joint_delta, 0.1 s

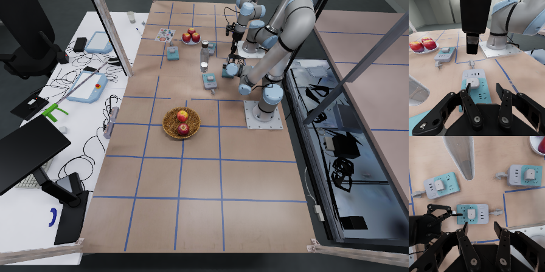R joints 123 -113 136 -120 -96 40, 213 -105 165, 14 -2 -99, -12 -99 0, 68. L joints -102 -93 -154 -25 36 92, 200 -26 87, -17 -80 -58, -98 21 0, 68. Camera 445 1128 1024, -3 -49 -87, -100 -1 4

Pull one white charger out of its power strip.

R512538515448499508499 L510493505487500514501
